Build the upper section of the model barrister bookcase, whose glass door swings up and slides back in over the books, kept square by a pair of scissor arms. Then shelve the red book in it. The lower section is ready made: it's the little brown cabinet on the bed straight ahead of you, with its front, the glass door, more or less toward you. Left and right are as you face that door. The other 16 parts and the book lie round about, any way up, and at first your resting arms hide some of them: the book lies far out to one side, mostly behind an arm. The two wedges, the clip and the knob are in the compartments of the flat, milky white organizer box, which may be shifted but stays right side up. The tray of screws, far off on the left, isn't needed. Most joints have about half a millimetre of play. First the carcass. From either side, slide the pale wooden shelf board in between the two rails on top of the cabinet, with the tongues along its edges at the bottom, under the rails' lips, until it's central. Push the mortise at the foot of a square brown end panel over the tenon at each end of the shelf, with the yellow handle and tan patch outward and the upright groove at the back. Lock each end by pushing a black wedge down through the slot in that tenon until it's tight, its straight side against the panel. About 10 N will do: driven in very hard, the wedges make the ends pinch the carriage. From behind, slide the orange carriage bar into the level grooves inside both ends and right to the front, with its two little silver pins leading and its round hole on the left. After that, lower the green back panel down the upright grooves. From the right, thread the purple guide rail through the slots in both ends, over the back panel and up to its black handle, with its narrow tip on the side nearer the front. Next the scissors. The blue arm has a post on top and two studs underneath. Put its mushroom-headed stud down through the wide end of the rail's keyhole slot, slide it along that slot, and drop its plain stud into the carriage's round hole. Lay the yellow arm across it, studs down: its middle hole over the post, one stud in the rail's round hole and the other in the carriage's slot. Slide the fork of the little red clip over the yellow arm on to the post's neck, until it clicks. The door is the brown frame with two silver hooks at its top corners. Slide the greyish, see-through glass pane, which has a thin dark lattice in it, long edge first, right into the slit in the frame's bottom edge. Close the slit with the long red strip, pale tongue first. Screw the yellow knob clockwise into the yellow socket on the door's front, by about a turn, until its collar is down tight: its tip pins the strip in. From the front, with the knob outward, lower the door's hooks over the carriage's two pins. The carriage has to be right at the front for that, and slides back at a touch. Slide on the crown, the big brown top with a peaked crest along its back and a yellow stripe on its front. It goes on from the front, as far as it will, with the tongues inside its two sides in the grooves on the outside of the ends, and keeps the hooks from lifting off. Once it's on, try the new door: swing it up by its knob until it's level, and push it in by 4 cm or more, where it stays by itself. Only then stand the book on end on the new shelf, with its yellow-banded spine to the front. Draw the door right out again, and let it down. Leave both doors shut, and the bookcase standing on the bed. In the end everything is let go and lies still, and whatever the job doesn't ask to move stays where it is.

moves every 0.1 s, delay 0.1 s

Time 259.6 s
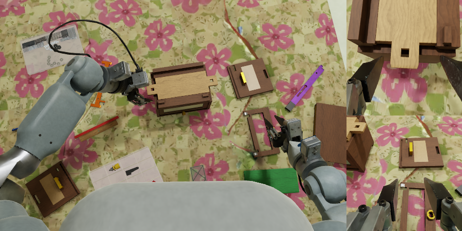C576 R581759315481561577596497527035e616669183 L481770334552584512520501402078e404688247

R494520532498501500500 L485483485504494490513
R495521531497501499500 L484482485504493490500
R494519531498501499500 L483483484504492490500
R494521531498501499500 L483483484504493489500
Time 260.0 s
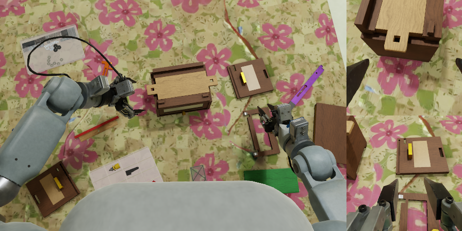C576 R578767327482564575597497526035e612680194 L475763328562575522530504405100e396686231

R495522531497501499500 L483483484503494489500
R495521531 L481483485503493490500
R495521530498500500500 L482483485503493489500
R494524529497500500500 L482484483503494489500
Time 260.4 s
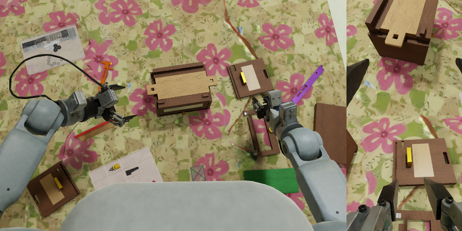C576 R575776339484567573597496525035e607689206 L469757322570563532539503408100e392683216

R494523529497501499500 L481484484503494489500
R493523528497501499500 L481484484502494489500
R493524528497500500500 L480485484502495489500
R494525527497500500500 L480484485503495489500
